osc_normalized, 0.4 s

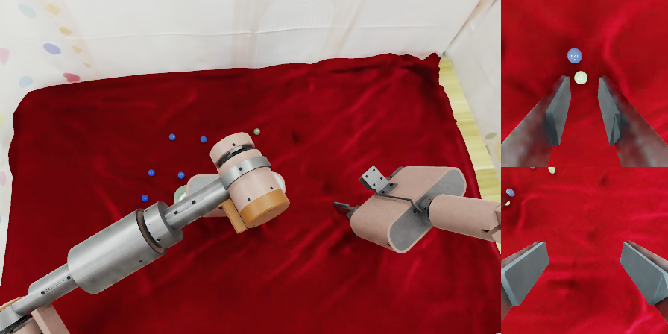R 433 -142 113, 40 30 -87, 61 -79 1, 67. L 427 62 35, 0 -1 -100, 0 -100 1, 24. Camera 258 61 695, 37 -4 -93, -4 -100 2

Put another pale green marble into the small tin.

[0.000, 0.000, 0.000, 0.000, 0.000, 0.000, -0.74, 0.013, 0.009, -0.080, 0.000, 0.000, 0.000, 0.35]
